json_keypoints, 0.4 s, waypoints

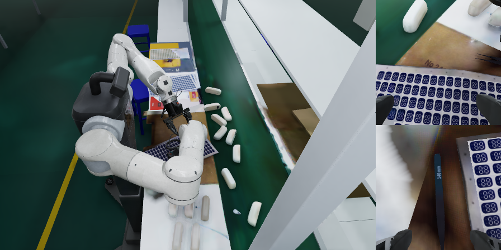R 254 -61 63, -25 -6 -97, -26 96 1, 52. L 285 126 137, 38 -60 -71, -85 -53 0, 73. Camera 245 -683 995, 5 70 -71, 100 -7 0
{"right": {"points": [284.7, -53.1, 179.3, 263.7, -95.4, 63.2, 244.6, -25.8, 63.7]}, "left": {"points": [239.6, 197.4, 222.0, 245.5, 100.8, 137.2, 324.4, 150.3, 137.5]}}

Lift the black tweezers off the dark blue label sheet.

{"right": {"points": [280.2, -46.2, 179.2, 262.4, -89.7, 63.1, 239.9, -21.4, 63.2]}, "left": {"points": [239.7, 197.3, 222.2, 245.3, 100.6, 137.2, 324.9, 150.5, 137.5]}}
